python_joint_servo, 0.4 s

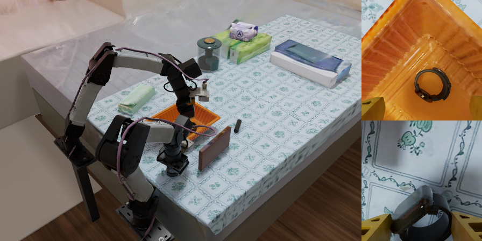R joints 18 72 35 -37 -9 6, 213 -133 35, 20 23 -95, 26 -95 -17, 48. L joints -25 120 101 -49 6 18, 438 1 98, 29 -25 -92, -70 -71 -3, 70. Camera -325 -769 943, 52 57 -64, 74 -67 0
right.servo_j([0.319, 1.265, 0.604, -0.642, -0.154, 0.098])
right.gripper.move(0.048)
left.servo_j([-0.443, 2.100, 1.767, -0.854, 0.106, 0.318])
left.gripper.move(0.070)

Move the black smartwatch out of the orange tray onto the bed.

right.servo_j([0.319, 1.256, 0.598, -0.623, -0.159, 0.093])
right.gripper.move(0.006)
left.servo_j([-0.446, 2.116, 1.763, -0.858, 0.123, 0.320])
left.gripper.move(0.069)
